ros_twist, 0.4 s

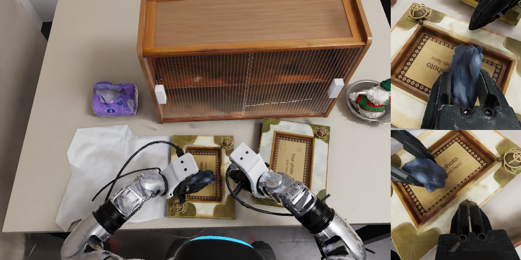R 287 -7 39, 37 61 -70, 86 -52 0, 0. L 268 66 39, 37 -71 -60, -88 -47 1, 28. Camera 2 5 860, 44 10 -89, 11 -99 -6

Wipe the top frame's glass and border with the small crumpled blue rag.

right_twist: {linear: {x: 0.000, y: 0.000, z: 0.000}, angular: {x: 0.00, y: 0.00, z: 0.00}}
right_gripper: {position: 0.000}
left_twist: {linear: {x: 0.117, y: 0.007, z: 0.001}, angular: {x: 0.00, y: 0.00, z: 0.00}}
left_gripper: {position: 0.000}
